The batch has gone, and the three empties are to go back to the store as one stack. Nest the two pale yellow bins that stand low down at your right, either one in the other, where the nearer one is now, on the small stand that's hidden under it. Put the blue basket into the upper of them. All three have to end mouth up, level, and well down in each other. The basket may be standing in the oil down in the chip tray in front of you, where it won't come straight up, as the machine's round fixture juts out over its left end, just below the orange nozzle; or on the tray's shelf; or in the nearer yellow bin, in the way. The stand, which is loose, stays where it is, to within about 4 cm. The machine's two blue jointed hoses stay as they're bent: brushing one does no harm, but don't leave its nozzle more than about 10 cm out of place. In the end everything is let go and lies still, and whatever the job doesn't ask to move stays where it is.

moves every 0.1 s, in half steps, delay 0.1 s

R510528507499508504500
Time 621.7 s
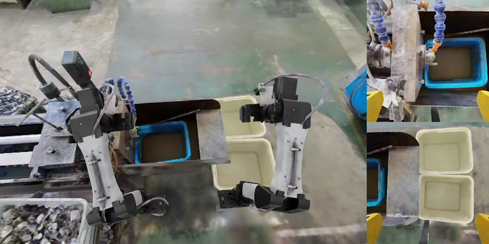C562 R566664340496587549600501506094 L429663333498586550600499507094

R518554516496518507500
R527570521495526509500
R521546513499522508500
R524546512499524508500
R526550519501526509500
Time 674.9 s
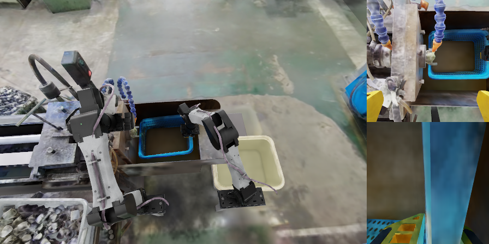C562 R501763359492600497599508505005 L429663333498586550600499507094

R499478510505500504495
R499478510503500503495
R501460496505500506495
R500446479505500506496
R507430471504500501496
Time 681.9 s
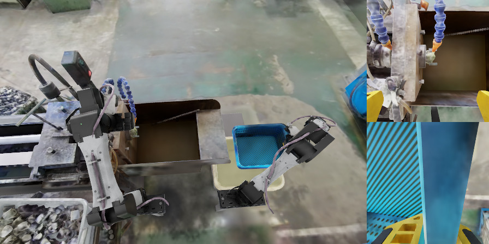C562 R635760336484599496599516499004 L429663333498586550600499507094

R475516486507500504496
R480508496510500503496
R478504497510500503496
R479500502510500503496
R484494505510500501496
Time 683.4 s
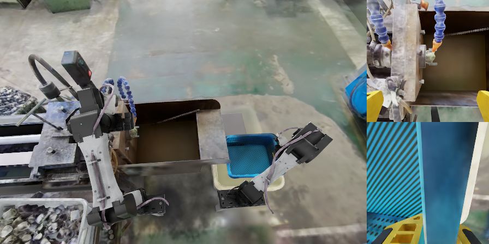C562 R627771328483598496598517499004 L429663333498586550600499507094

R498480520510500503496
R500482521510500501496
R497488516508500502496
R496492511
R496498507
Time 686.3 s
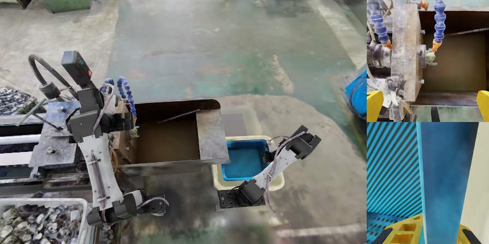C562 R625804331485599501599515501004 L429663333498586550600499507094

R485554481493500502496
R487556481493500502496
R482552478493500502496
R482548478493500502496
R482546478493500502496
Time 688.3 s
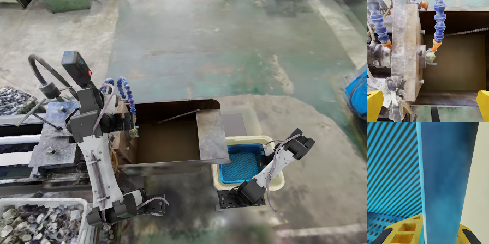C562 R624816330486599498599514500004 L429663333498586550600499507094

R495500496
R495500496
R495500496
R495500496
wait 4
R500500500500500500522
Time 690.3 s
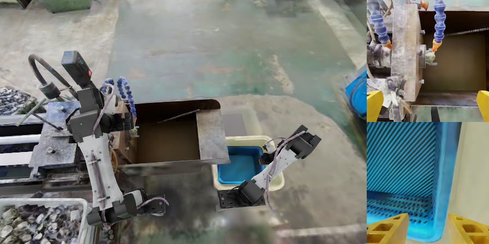C562 R622795329485599499599515500048 L429663333498586550600499507094

R506352514526502479527
R506354514526502479519
R509352518528502477526
R509350519529502476519
R508396515520502483508
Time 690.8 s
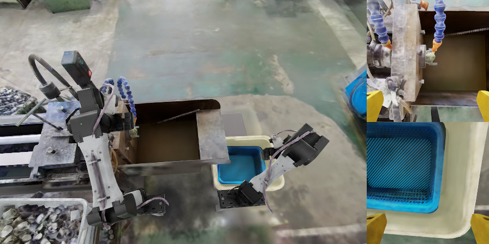C562 R621766330498599514600502501093 L429663333498586550600499507094

R507444511511502491500
R501484503
R498492499
R499490502
R503490503
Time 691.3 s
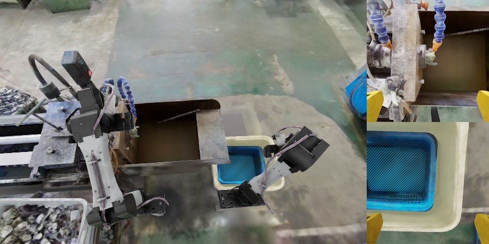C562 R621760330501598517600499501093 L429663333498586550600499507094

R505488504
R505490504
R503494503
hold
hold
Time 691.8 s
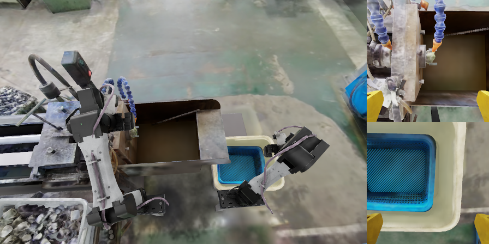C562 R622759331502598518600498501093 L429663333498586550600499507094

hold
hold
hold
hold
hold
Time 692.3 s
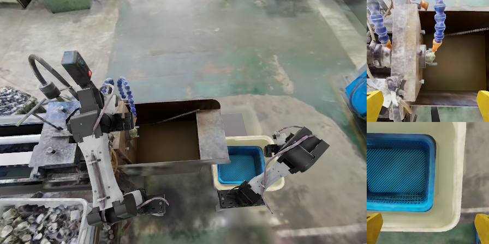C562 R622759331502598518600498501093 L429663333498586550600499507094

hold
hold
hold
hold
hold
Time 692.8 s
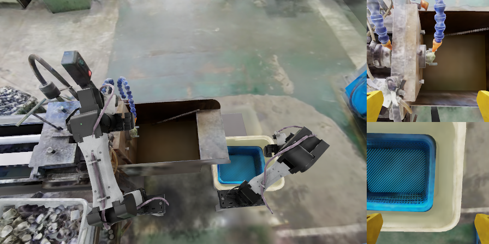C562 R622759331502598518600498501093 L429663333498586550600499507094

done
